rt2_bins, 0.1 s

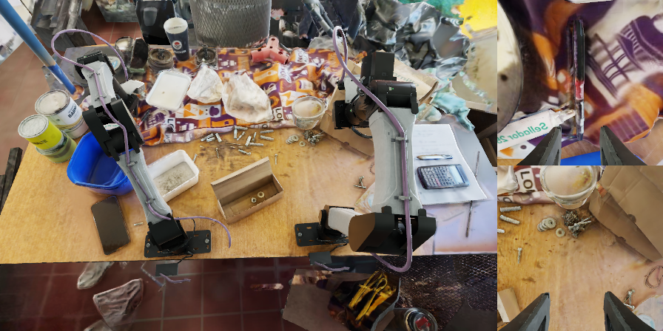R 250 -257 275, 47 0 -88, 0 -100 1, 37. L 461 405 89, 9 -5 -99, -45 -89 1, 27. Camera -179 25 874, 45 -3 -89, -7 -100 0

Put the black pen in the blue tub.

0 128 128 128 128 128 128 148 128 128 123 129 128 126 176
